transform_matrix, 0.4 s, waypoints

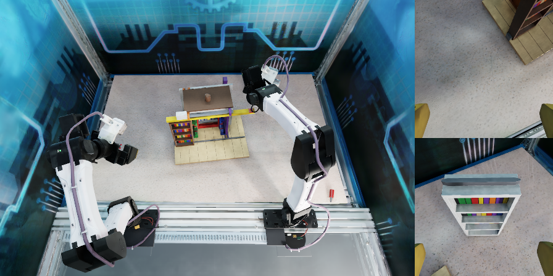R 479 -223 208, 70 -37 -62, -47 -88 0, 90. L 200 304 252, 52 -24 -82, -42 -91 0, 92. Camera -152 -7 942, 48 2 -88, 0 -100 -2
right matrix: 0.544 -0.467 0.697 0.479 -0.290 -0.884 -0.367 -0.223 0.788 -0.002 -0.616 0.208; gripper: 0.090
left matrix: 0.743 -0.423 0.519 0.200 -0.348 -0.906 -0.241 0.304 0.572 -0.002 -0.820 0.252; gripper: 0.092

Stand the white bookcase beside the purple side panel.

right matrix: 0.541 -0.451 0.709 0.505 -0.281 -0.892 -0.353 -0.234 0.792 -0.008 -0.610 0.183
left matrix: 0.743 -0.425 0.518 0.200 -0.349 -0.905 -0.243 0.304 0.572 0.000 -0.821 0.252; gripper: 0.093
